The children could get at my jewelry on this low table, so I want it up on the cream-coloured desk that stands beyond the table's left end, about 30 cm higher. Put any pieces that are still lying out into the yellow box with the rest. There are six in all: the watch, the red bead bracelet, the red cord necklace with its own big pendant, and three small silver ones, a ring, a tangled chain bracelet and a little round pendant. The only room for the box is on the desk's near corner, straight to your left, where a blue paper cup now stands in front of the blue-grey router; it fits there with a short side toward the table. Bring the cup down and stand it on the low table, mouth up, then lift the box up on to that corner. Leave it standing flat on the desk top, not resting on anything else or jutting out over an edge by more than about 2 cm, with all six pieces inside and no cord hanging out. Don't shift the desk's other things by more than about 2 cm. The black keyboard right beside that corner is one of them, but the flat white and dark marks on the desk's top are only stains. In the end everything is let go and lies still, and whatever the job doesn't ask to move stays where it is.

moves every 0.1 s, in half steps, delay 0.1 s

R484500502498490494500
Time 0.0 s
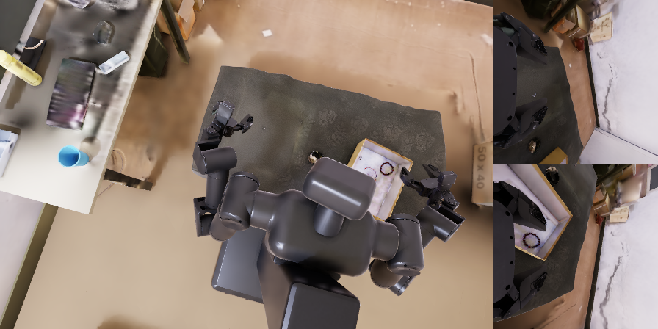C581 R685809301489560579599501513083e626761195 L499775354543559569585500447082e476765238

R467502504496480491500
R435504508493464481500
R412506510490450474500e542468464
R397506512487444473500e550464470
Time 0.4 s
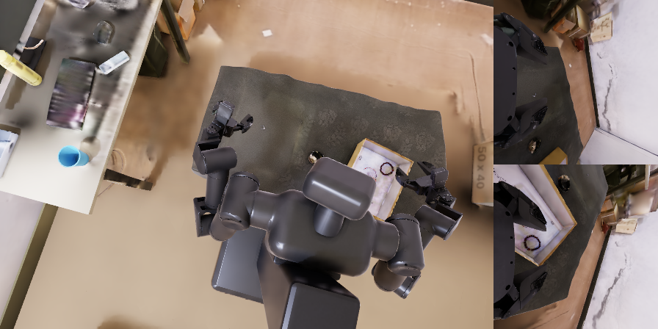C581 R676809302482565574595491531083e629759192 L499775354543559569585500447082e476765238

R398510509487444471500
R393508511489442472500
R395506513488442475500
R397506512488444475500
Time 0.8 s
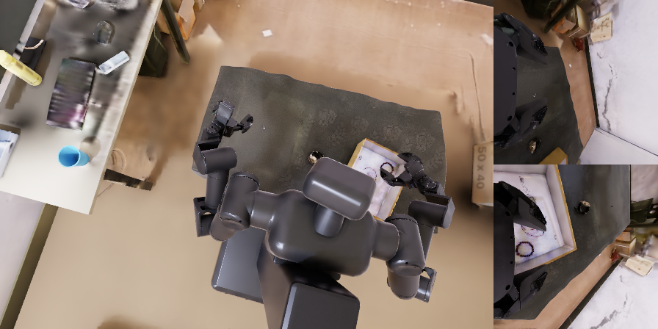C581 R656811304470576557571478567083e640753190 L499775354543559569585500447082e476765238

R399502516489444472500
R394502513489444472500
R396502514490444474500
R396502514490442474500
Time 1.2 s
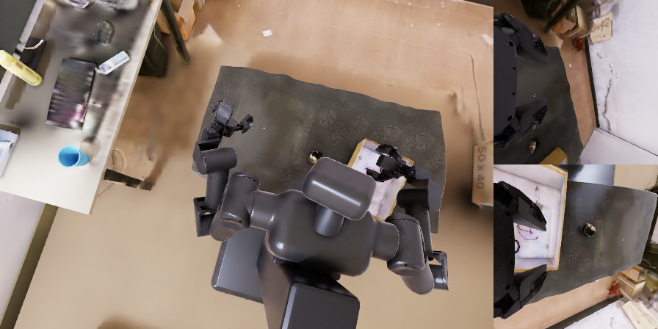C581 R636812307468587537533474591083e650750197 L499775354543559569585500447082e476765238

R399502516490444474500
R399502516490444474500
R399502516489442472500
R401504517489442472500
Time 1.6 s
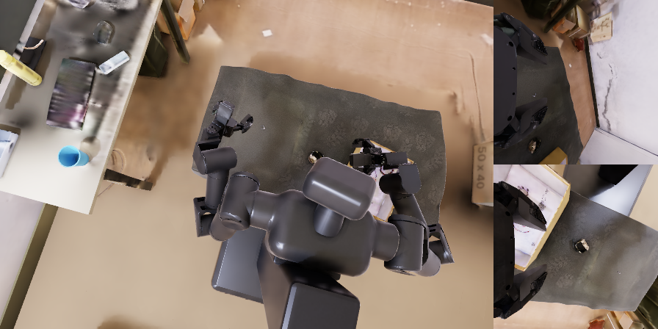C581 R617813309477596517489480597083e655752215 L499775354543559569585500447082e476765238

R403506516490444474500
R418518515490444474500
R428528513489444472500e473502607
R442550512492462479500e474500583
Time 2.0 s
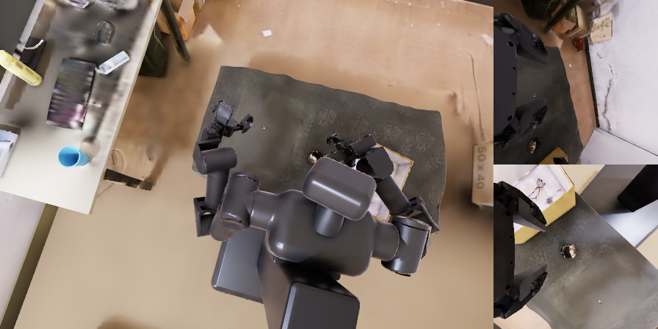C581 R599816311493600503448494585083e649757235 L499775354543559569585500447082e476765238

R449568511498478488500
R468580501496490495500
R482580498
R498558501
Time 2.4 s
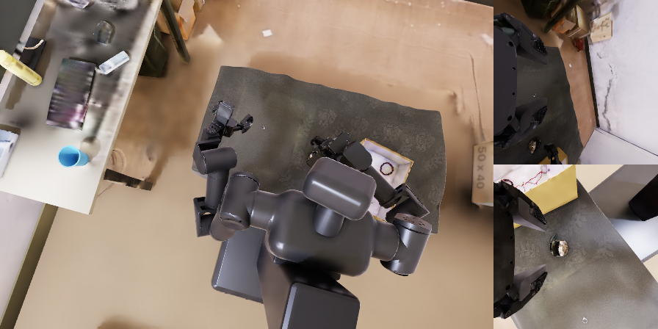C581 R590830313499600500436500577083e643758245 L499775354543559569585500447082e476765238

R499536496
R499516498
R499506496e506496504
R497502497e507496506
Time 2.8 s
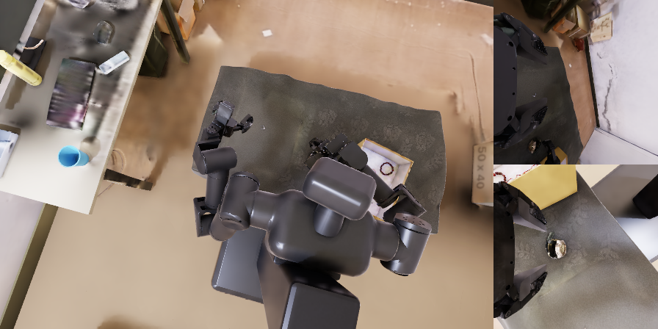C581 R590836313500600499436501577083e642759245 L499775354543559569585500447082e476765238

hold
hold
hold
R493520498
R485542495
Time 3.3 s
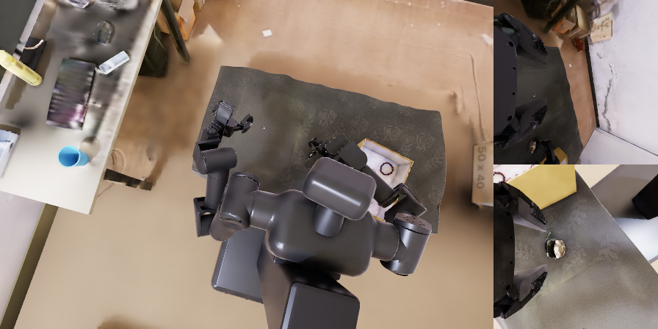C581 R589837313500600499436501577083e642758246 L499775354543559569585500447082e476765238

R483552489
R487554488
R495542491
R497530493
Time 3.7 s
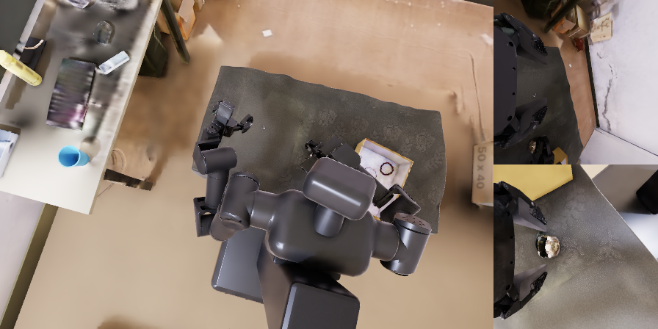C581 R587846313500600500436500577083e639760246 L499775354543559569585500447082e476765238

R499514496499500498464
R498504494500498500464
R498502494500500500468
R499502496500500500482
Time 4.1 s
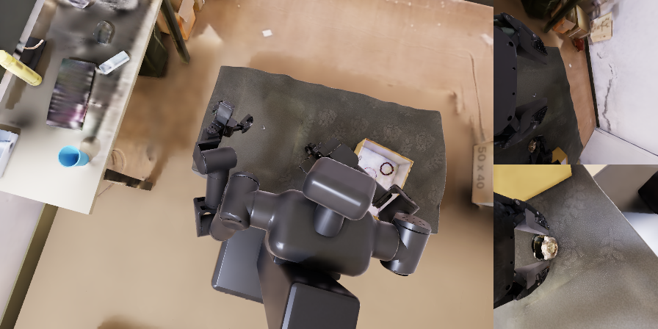C581 R587848312500600500436500577064e638760247 L499775354543559569585500447082e476765238

R499504496498500501483
R499504496498500501483
R499502496500500500483
R499502496
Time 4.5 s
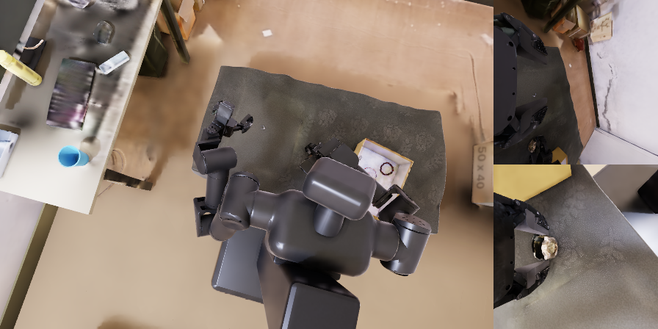C581 R587848312500600500436500577064e638760246 L499775354543559569585500447082e476765238

R499504496
R499504496
R499502496
R506482493498506501490
R515464490498512501490
R531424492502522499490
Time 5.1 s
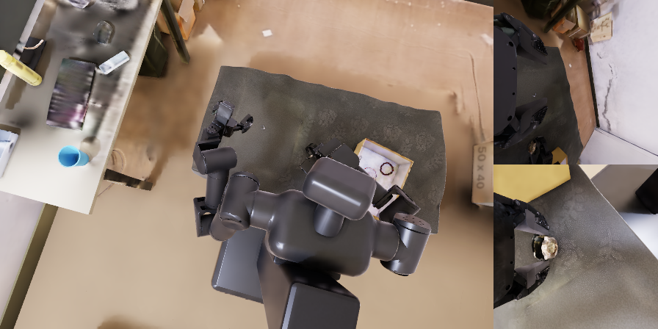C581 R588846311500600499439501579064e639760245 L499775354543559569585500447082e476765238

R541394489502530499490
R545384489503534503490
R550386489503534503490
R568404482503540501490
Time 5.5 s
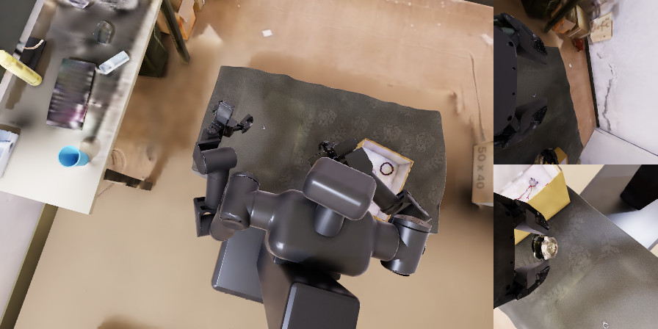C581 R597826308501600499457502590064e646758238 L499775354543559569585500447082e476765238

R583420476503546501490e555466466
R602450465501552502490e563458457
R611470466502556499490
R615488460500556500490
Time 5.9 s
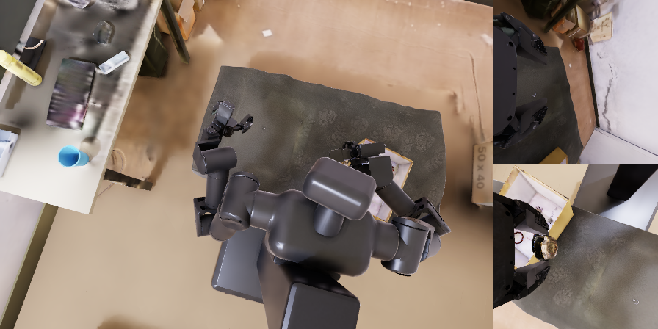C581 R616812303500600499492501600064e657751230 L499775354543559569585500447082e476765238

R615494460500554500490
R608514465500552500490e538456453
R597532467500552500490e528464461
R566562477499530498490
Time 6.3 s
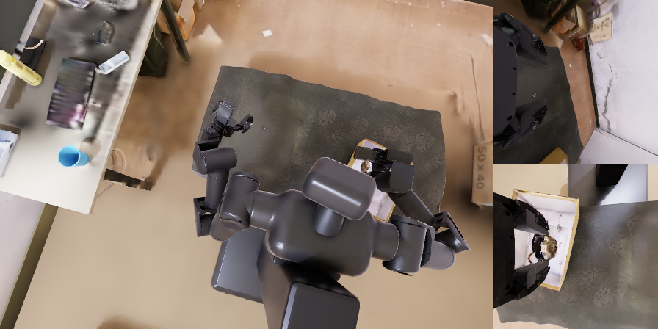C581 R639813295499600500531501595064e664744219 L499775354543559569585500447082e476765238

R533588485499508498490
R510600487
R503600492
R500592494
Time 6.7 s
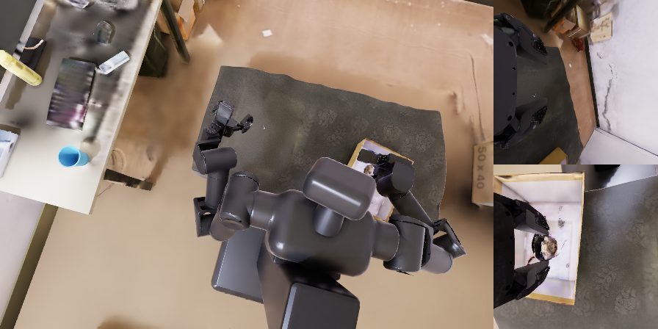C581 R646831294500600501538499592064e661746215 L499775354543559569585500447082e476765238

R499582492
R500556496
R500536496
R501514502
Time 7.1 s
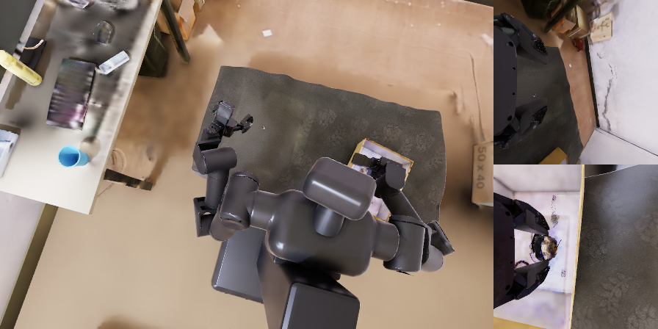C581 R646845292500600499539501592064e657751216 L499775354543559569585500447082e476765238

R498504501
hold
hold
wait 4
R500500500500500500518
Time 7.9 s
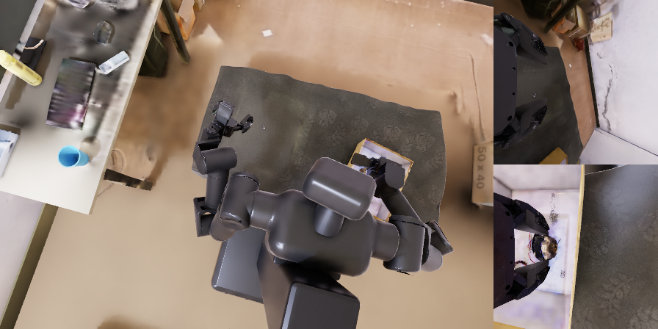C581 R646846293500600500539501592064e656751216 L499775354543559569585500447082e476765238

R500500500500500500518
R500498500500500500516
R500498500500500500508
R500478500
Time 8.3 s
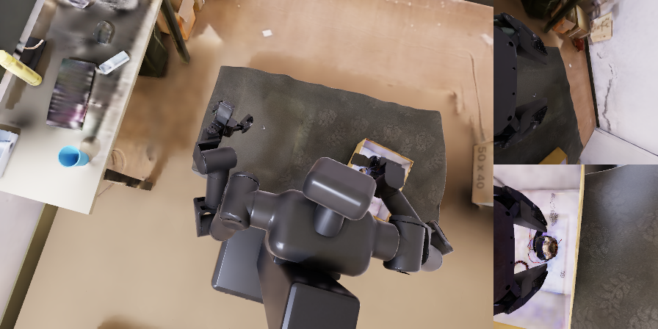C581 R646846293500600500539500592080e657751216 L499775354543559569585500447082e476765238

R502456499
R505416502
R503388501
R505376509
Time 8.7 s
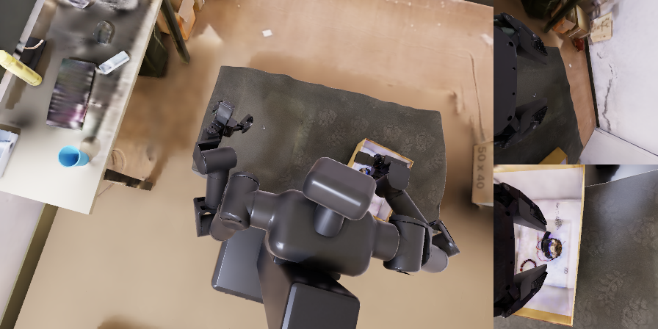C581 R646834292500600498539502592082e660747216 L499775354543559569585500447082e476765238

R511376513
R540408536512502519489
R563442553521506537489
R605470562524512540478
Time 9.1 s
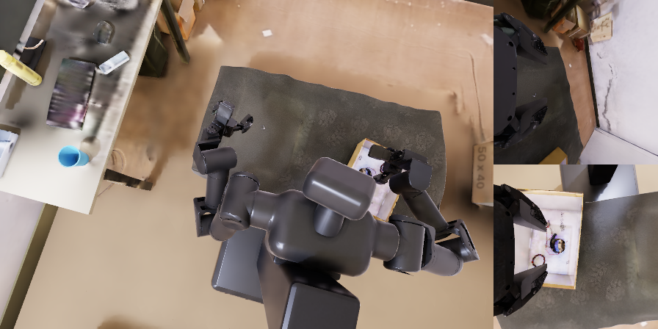C581 R648813297487599503538502592078e667739215 L499775354543559569585500447082e476765238

R618494566524514544482
R614506561520516541479
R601506555518514536486
R568504538512508525488
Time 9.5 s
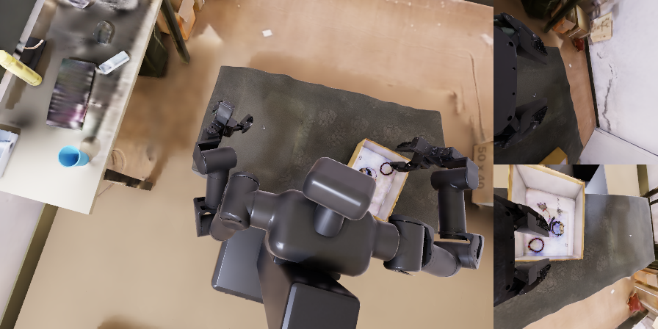C581 R667811310458588520544501590054e668739215 L499775354543559569585500447082e476765238

R545504523506506517493
R519504510503504507500
R508502503
hold
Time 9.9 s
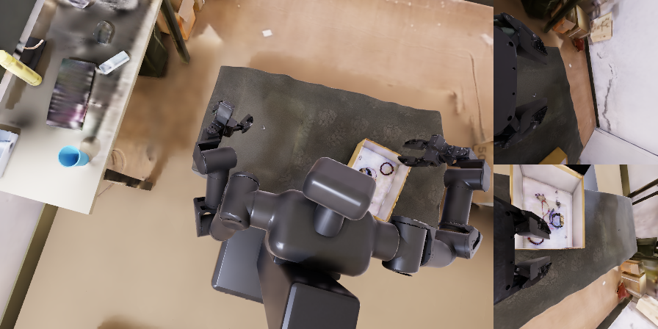C581 R675812314450582526547501588046e667741223 L499775354543559569585500447082e476765238

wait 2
R494518502500500500495
R490534506500500500495
R482552509500500500489
R481560512500500500491
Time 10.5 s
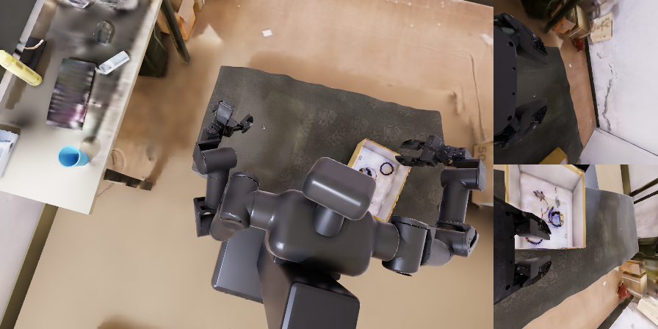C581 R674817315450583526547500588041e666742224 L499775354543559569585500447082e476765238

R478564511498500501487
R481562512498500501491
R485546510501500502491
R490534508501500502495
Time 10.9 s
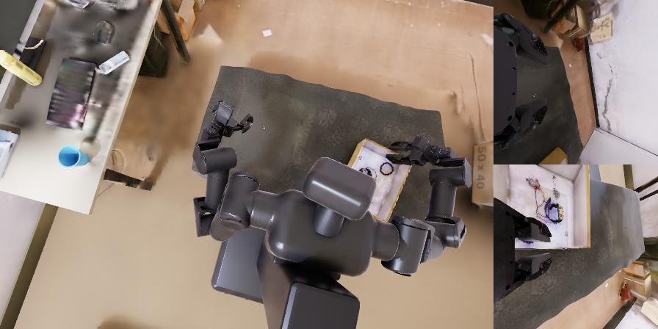C581 R669829317450582526547501588029e662746230 L499775354543559569585500447082e476765238

R499516503500500500472
R501504502500500500474
R503500501500500500483
R500500500
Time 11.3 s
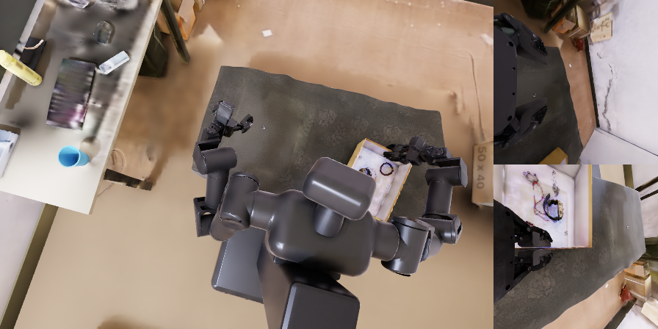C581 R669832318449582526547501588004e661747232 L499775354543559569585500447082e476765238

hold
hold
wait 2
R500482500
R498464501
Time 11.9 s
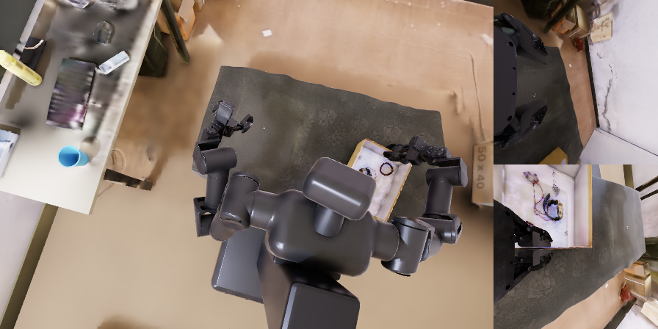C581 R668832318449582526547501588004e661747232 L499775354543559569585500447082e476765238

R470444516502508499497
R439434530502518499497
R401456543502522499497
R383480552502528499497
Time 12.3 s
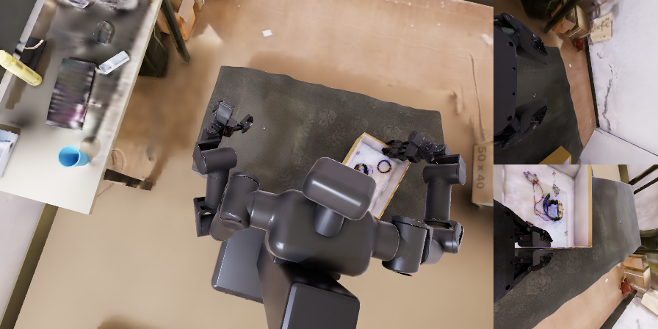C581 R661823322453583530556501583004e660749225 L499775354543559569585500447082e476765238

R368492551501530504497
R368492551503528503497
R370492552503528501497
R368492553501530502497
